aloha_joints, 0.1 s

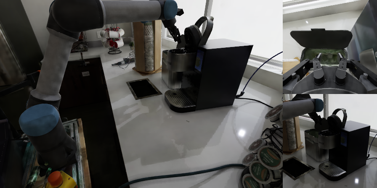R joints -171 -59 59 -119 -98 24, 790 219 313, 49 -7 -87, -28 -96 -8, 50. Camera 180 -524 469, 36 79 -50, 90 -44 -5
[-2.992, -1.037, 1.035, -2.073, -1.716, 0.415, 0.59]

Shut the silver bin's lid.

[-3.009, -0.998, 0.953, -2.033, -1.708, 0.400, 0.40]
